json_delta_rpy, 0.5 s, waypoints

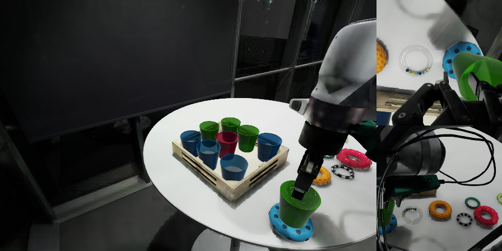R 430 189 91, -2 14 -99, -36 92 14, 40. Camera 286 563 448, 76 -42 -49, -51 -86 -4

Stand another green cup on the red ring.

{"arm": {"position": {"x": 31.9, "y": -21.0, "z": 72.6}, "rotation": {"roll": -2.0, "pitch": -3.0, "yaw": 3.2}, "grip": 0.31}}
